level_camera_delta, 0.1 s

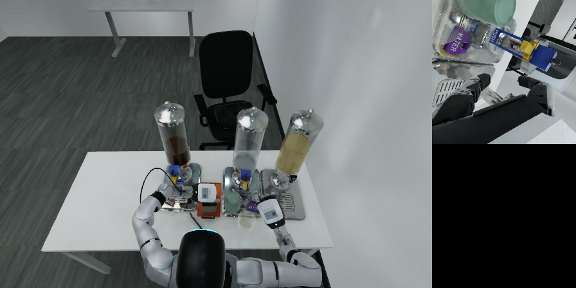R 199 901 447, -10 57 81, -42 -77 49, 43, tips 12 104 171, 8 168 178, -1 112 104, -22 117 102, -41 127 102. L -39 1000 483, 0 100 9, 100 -1 4, 84, tips 13 87 167, 17 193 177, 17 112 102, 38 117 97, 57 126 94. Camera 1108, 0 76 65, 100 0 0

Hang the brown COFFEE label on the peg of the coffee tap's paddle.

R500500500500500500507i500500500 L473491470487490478506t500500500i500499500l500500500
